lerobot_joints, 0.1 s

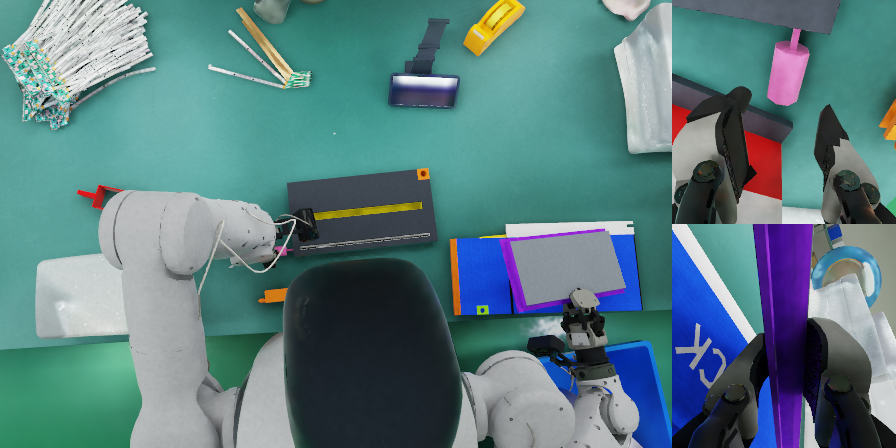R joints 38 81 -43 -97 -119 7 -61, 154 -484 132, 99 12 -6, 10 -41 91, 21. L joints 140 91 -104 -116 -19 -2 -7, 292 154 61, 1 -7 -100, -98 -22 1, 36. Camera 147 17 1279, 16 -1 -99, -6 -100 0
{"right_j1.pos": 38.2, "right_j2.pos": 80.8, "right_j3.pos": -43.4, "right_j4.pos": -96.7, "right_j5.pos": -118.8, "right_j6.pos": 6.6, "right_j7.pos": -61.2, "right_grip.pos": 17, "left_j1.pos": 140.0, "left_j2.pos": 90.6, "left_j3.pos": -104.3, "left_j4.pos": -116.1, "left_j5.pos": -19.2, "left_j6.pos": -1.7, "left_j7.pos": -7.3, "left_grip.pos": 30}

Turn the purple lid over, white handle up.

{"right_j1.pos": 35.8, "right_j2.pos": 77.7, "right_j3.pos": -42.3, "right_j4.pos": -100.9, "right_j5.pos": -112.9, "right_j6.pos": -3.0, "right_j7.pos": -58.6, "right_grip.pos": 0, "left_j1.pos": 140.0, "left_j2.pos": 87.8, "left_j3.pos": -104.9, "left_j4.pos": -117.9, "left_j5.pos": -24.6, "left_j6.pos": 1.5, "left_j7.pos": -6.4, "left_grip.pos": 25}
